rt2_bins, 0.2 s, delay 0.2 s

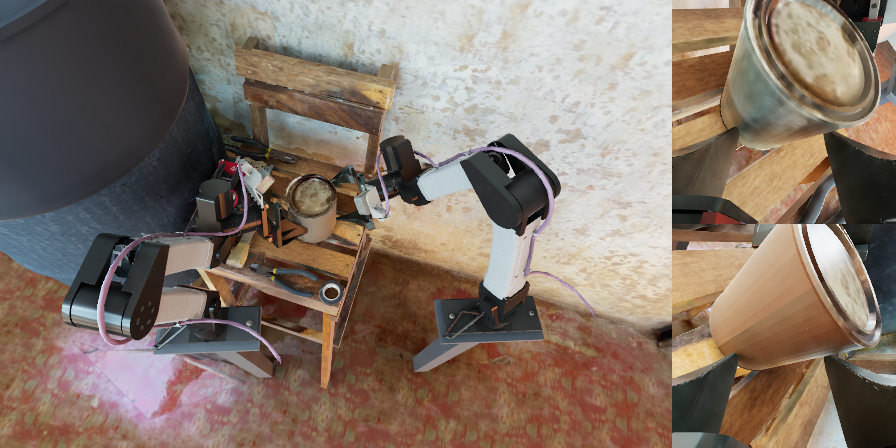R 273 28 64, -23 94 -25, 64 34 69, 87. L 224 125 70, 42 -85 -30, -74 -52 44, 87. Camera -196 39 868, 45 -2 -89, -4 -100 0

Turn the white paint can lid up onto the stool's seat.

0 141 120 124 123 126 115 0 124 132 124 130 130 129 0
